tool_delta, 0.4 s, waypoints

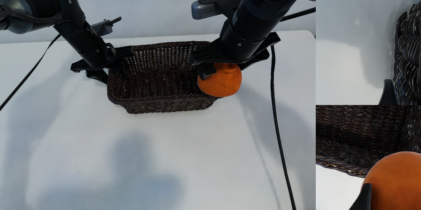R 118 328 276, -8 98 17, 95 3 30, 76. L -125 427 340, 30 95 1, 95 -30 4, 49. Camera 506, -3 86 51, 100 3 0

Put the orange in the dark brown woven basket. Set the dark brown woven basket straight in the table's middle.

R543464512500501501460 L497497501503497500501
